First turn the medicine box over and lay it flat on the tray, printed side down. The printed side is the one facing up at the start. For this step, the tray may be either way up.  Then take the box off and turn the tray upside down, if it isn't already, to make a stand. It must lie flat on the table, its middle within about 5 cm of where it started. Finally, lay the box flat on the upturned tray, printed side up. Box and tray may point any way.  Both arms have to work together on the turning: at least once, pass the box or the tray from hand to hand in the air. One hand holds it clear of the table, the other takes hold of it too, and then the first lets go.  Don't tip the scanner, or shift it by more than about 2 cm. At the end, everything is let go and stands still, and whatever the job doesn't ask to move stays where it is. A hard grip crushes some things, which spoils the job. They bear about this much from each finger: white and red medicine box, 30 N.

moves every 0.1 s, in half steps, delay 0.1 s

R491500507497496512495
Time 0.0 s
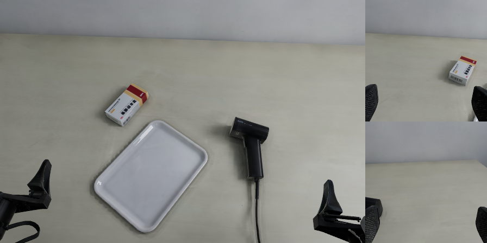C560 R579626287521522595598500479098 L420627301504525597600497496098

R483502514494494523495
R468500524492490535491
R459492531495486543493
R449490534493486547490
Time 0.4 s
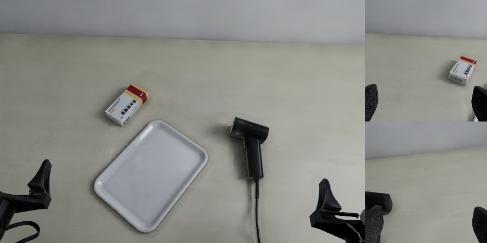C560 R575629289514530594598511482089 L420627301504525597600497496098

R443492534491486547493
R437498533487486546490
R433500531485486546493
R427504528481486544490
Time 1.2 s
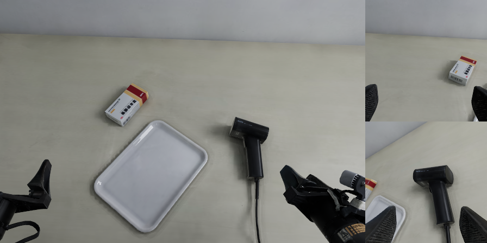C560 R553634297478550584583555490063 L420627301504525597600497496098

R413520511472494535493
R439512509480496524500
R438514505480498522492
R432520501476496523493
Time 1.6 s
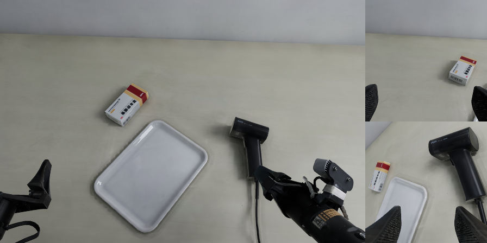C560 R541639297465558574573566483053 L420627301504525597600497496098

R438518501478496520500
R437520497476498519492
R433526491474498519492
R437526491476496519500
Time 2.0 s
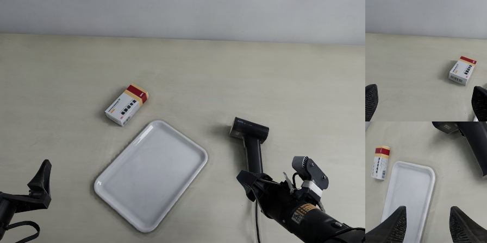C560 R531643296458564564566570473043 L420627301504525597600497496098

R436528487478496516492
R440528486477496514493
R442526486479494512500
R453518489483494510500
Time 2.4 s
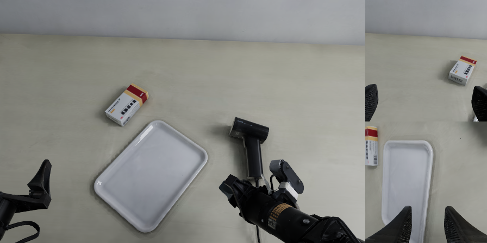C560 R522650292453571553561569461034 L420627301504525597600497496098

R461514488487494509500
R467512489489496507500
R471512489490496505500
R473508493494496505500
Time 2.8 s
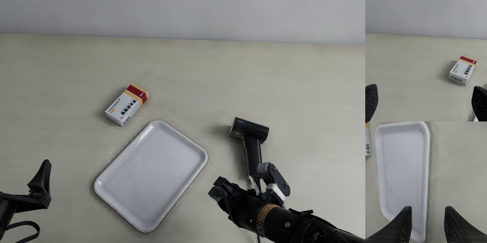C560 R517654290450573546558568455034 L420627301504525597600497496098

R477506494496496502500
R482502498
R482502498496498502494
R481504496496498504494
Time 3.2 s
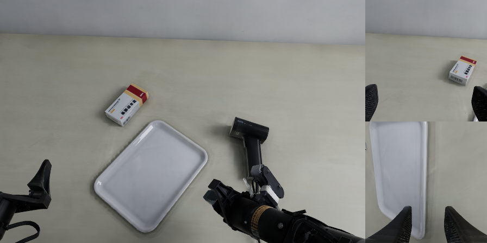C560 R514655289449574543558567454033 L420627301504525597600497496098

R481504494494498505500
R483502496
R488500499
R490498501
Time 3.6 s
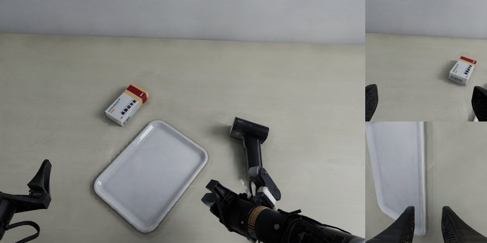C560 R513656288448575541557566451029 L420627301504525597600497496098

R492496501
R492496501
R492496501
R492496501
R492496503
R492496503
R494498503
R494498501
